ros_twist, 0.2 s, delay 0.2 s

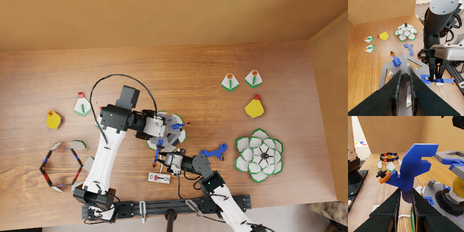R 231 17 167, 28 93 -24, 96 -28 4, 19. L 329 -3 252, -22 -75 -63, -96 28 0, 16. Camera 271 -28 1115, 12 -2 -99, -4 -100 1

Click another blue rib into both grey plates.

right_twist: {linear: {x: 0.001, y: 0.004, z: -0.004}, angular: {x: 0.01, y: -0.01, z: 0.02}}
right_gripper: {position: 0.000}
left_twist: {linear: {x: 0.000, y: 0.000, z: 0.000}, angular: {x: 0.00, y: 0.00, z: 0.00}}
left_gripper: {position: 0.000}
